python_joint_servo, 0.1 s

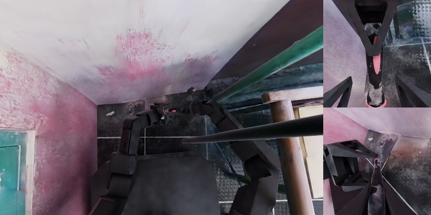R joints -33 40 55 -75 -97 15 52, 429 -150 245, 8 80 -60, 36 -59 -73, 20. L joints 18 10 -10 73 -49 -63 10, 431 -101 223, 29 -84 -45, -93 -14 -34, 67. Camera 306 -11 1138, 15 -6 -99, -8 -100 4
right.servo_j([-0.572, 0.706, 0.966, -1.310, -1.696, 0.266, 0.900])
right.gripper.move(0.020)
left.servo_j([0.306, 0.170, -0.167, 1.275, -0.853, -1.107, 0.176])
left.gripper.move(0.067)

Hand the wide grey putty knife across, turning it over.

right.servo_j([-0.576, 0.706, 0.966, -1.305, -1.686, 0.274, 0.897])
right.gripper.move(0.000)
left.gripper.move(0.068)
